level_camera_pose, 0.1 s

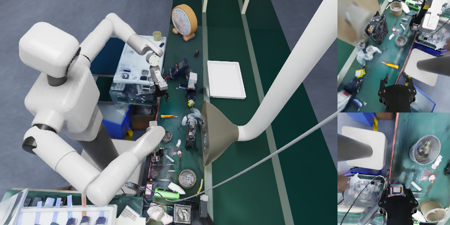R -73 1068 436, -2 100 7, 100 1 8, 44. L -42 974 746, 18 87 -47, -93 0 -37, 57. Camera 1099, 0 83 56, 100 0 0
R482767359498600507600501508044 L490743437518587453407500463057

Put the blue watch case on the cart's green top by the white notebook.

R477753352500600507600499506033
